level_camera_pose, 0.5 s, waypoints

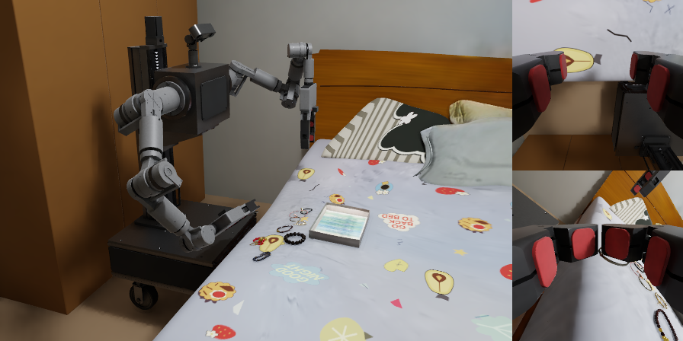R -31 816 1747, 46 13 88, 70 -66 -27, 1. L 258 638 2153, 3 100 -4, -36 -3 -93, 106. Base. Camera 1391, 0 34 94, 100 0 0
R492704687546513588570434473001 L565660788503600496464497407106 B500500500

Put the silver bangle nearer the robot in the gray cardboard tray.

R535683682561529574579466449000
